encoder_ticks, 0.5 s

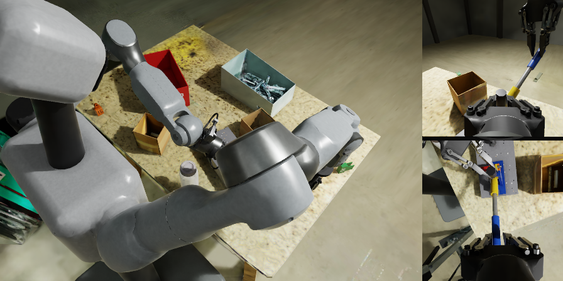R joints 94 59 -151 95 70 -23 -66, 407 -356 233, -14 2 -99, 93 -35 -14, 25. L joints 146 71 -92 -110 -97 1 -28, 442 -215 174, 43 -78 -46, -87 -49 0, 22. Camera -48 -480 1045, 43 44 -79, 71 -70 0
3114,2724,335,3133,2846,1782,1293,25,3707,2853,1005,800,947,2056,1734,22

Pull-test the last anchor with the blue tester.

3111,2712,341,3140,2838,1773,1295,0,3719,2847,997,800,961,2058,1733,0
